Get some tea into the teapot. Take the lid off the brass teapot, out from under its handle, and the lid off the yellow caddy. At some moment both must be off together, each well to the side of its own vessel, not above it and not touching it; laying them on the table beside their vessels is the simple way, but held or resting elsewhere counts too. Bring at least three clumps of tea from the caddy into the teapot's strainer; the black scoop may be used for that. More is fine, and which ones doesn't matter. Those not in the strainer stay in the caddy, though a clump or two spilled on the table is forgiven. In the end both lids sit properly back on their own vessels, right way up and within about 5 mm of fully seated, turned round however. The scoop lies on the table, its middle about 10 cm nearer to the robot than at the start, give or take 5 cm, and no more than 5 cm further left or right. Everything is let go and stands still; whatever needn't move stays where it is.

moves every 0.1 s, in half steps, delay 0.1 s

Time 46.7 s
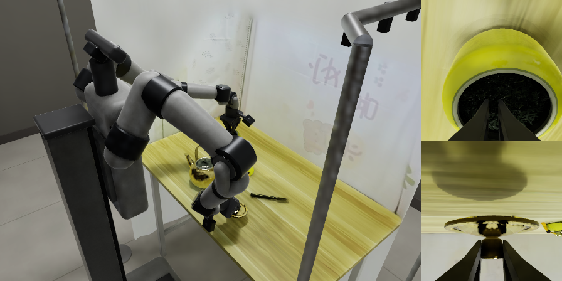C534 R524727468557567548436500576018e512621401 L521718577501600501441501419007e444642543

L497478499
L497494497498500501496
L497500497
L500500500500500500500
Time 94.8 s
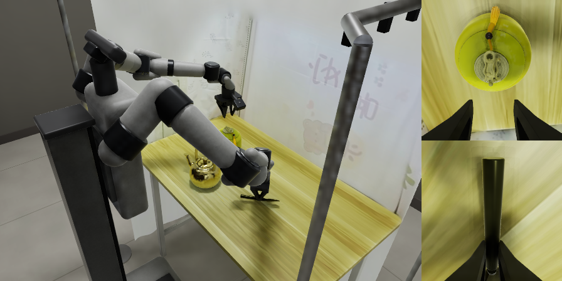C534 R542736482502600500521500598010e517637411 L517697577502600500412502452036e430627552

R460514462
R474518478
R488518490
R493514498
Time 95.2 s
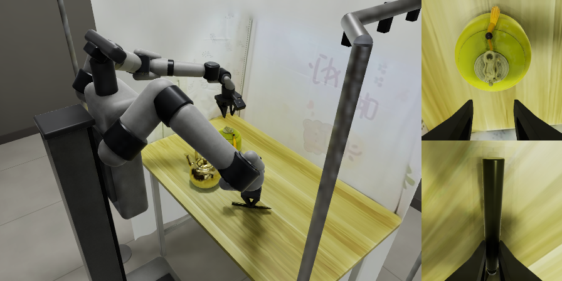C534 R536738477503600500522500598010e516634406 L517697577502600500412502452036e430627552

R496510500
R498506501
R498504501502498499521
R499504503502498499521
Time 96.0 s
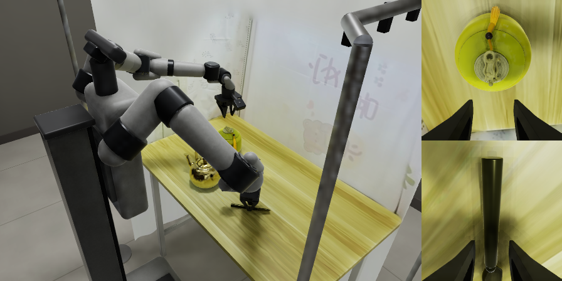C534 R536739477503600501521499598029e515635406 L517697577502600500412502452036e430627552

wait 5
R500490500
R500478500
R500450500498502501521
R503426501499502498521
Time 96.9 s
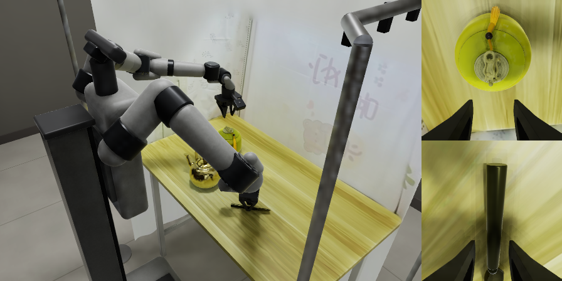C534 R533736476502600500520499598038e515632404 L517697577502600500412502452036e430627552

R511412502500502496512
R512412498
R509438495
R507460497
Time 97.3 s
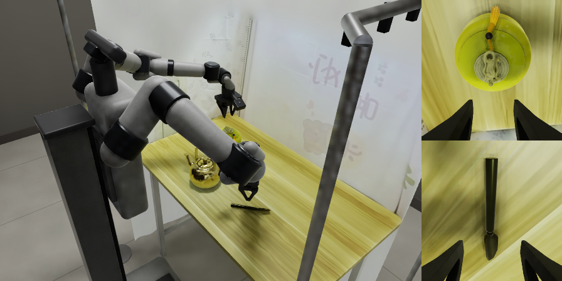C534 R534720477504600502520498598049e515624401 L517697577502600500412502452036e430627552

R503480497
R501490497
R504494499
R504496499
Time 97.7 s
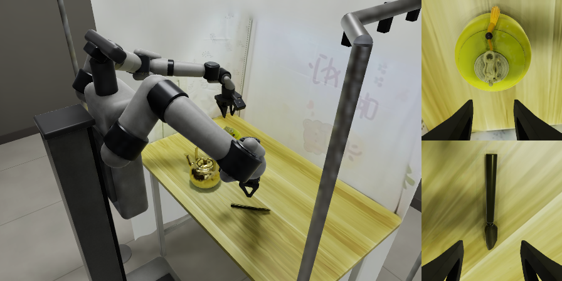C534 R534719477504600501520498598049e515622400 L517697577502600500412502452036e430627552

R503496497
R504496499
hold
hold
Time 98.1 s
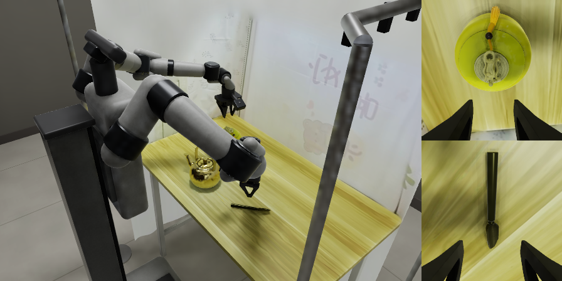C534 R535718476504600501521498598049e515622400 L517697577502600500412502452036e430627552

hold
hold
hold
hold
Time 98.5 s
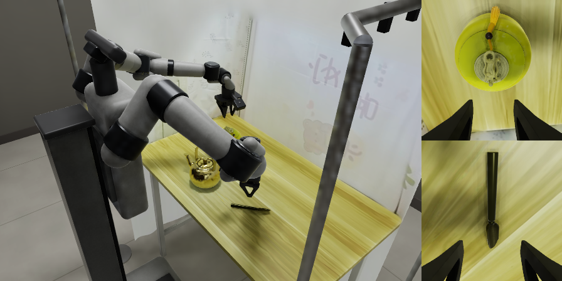C534 R535718476504600501521499598049e515622400 L517697577502600500412502452036e430627552

hold
hold
hold
hold
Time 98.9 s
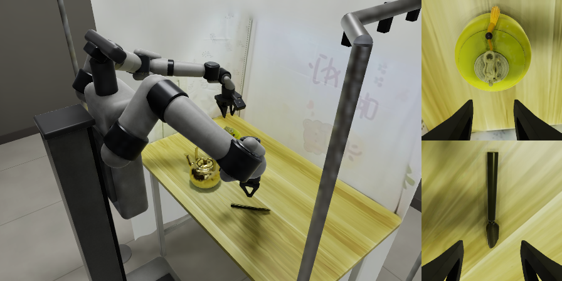C534 R535718476504600501521499598049e515622400 L517697577502600500412502452036e430627552

hold
hold
hold
hold
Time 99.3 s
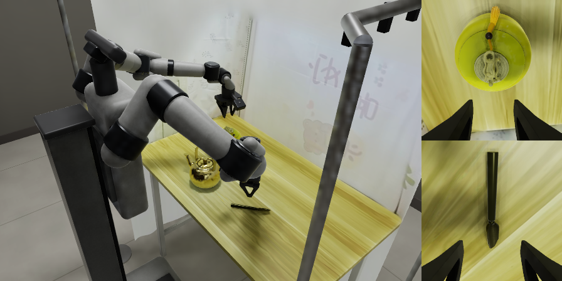C534 R535718476504600501521499598049e515622400 L517697577502600500412502452036e430627552

done
